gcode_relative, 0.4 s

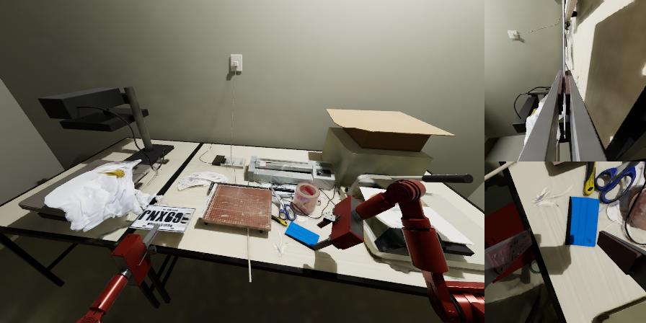R 479 -283 100, 21 37 -90, 87 -50 0, 94. L 529 349 78, 99 -11 -9, -9 1 -100, 2. Base. Camera 107 1 659, 85 0 -53, 0 -100 0

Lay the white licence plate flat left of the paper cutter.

T2 G91 G1 X-0.6 Y-0.1 Z-9.9 A1.2 B4.0 C-0.5 S0.0
